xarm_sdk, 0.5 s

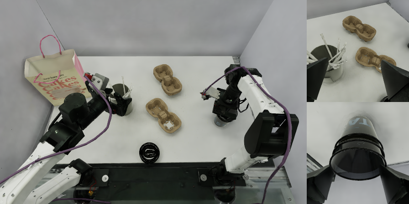R 275 -357 125, -2 0 -100, 94 -33 -1, 83. L 262 138 291, 83 -53 -16, -52 -84 15, 95. Camera -112 10 854, 52 -1 -86, 0 -100 1
right.set_servo_cartesian([275.4, -356.7, 125.4, -179.2, 0.4, 70.6])
right.set_gripper_position(740)
left.set_servo_cartesian([262.1, 137.7, 290.8, 137.4, -77.5, 10.5])
left.set_gripper_position(846)

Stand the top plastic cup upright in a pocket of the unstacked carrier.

right.set_servo_cartesian([264.6, -343.0, 220.7, -188.6, -1.3, 71.0])
right.set_gripper_position(728)
left.set_servo_cartesian([228.3, 118.9, 258.0, 186.8, -66.5, -51.1])
